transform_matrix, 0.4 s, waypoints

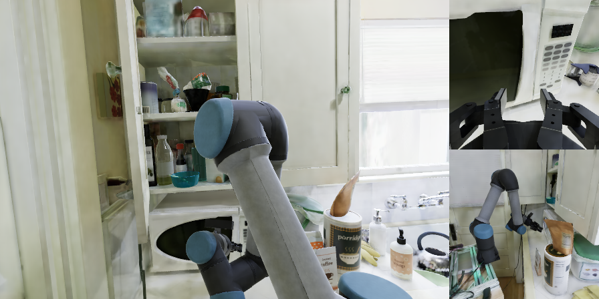R 478 21 152, 60 -64 -47, -73 -68 0, 45. Camera -184 412 575, 86 -51 -8, -51 -86 -4
matrix: 0.325 -0.730 0.601 0.478 -0.343 -0.683 -0.644 0.021 0.881 0.003 -0.473 0.152; gripper: 0.045

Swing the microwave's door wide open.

matrix: 0.321 -0.730 0.603 0.481 -0.340 -0.683 -0.646 0.021 0.884 0.003 -0.468 0.152
